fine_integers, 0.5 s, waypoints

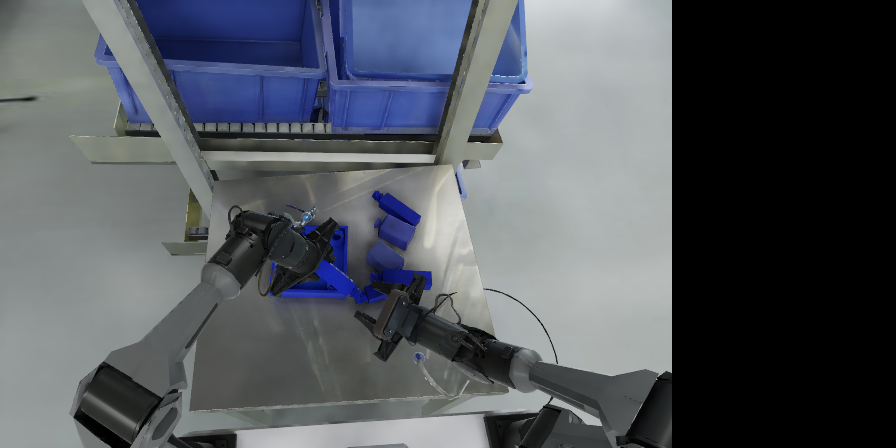R 249 -34 89, 59 66 -46, -81 54 -25, 49. L 310 56 131, 16 -34 -93, -61 70 -36, 30. Camera -7 32 849, 49 -1 -87, -6 -100 -2
24920,-3403,8906,-11133,17457,3453,4886,30958,5552,13138,-10459,28657,-5948,3046

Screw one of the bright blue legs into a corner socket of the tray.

28209,1870,7671,-12290,17516,6225,4970,38248,10709,15323,-7325,26057,-1461,0
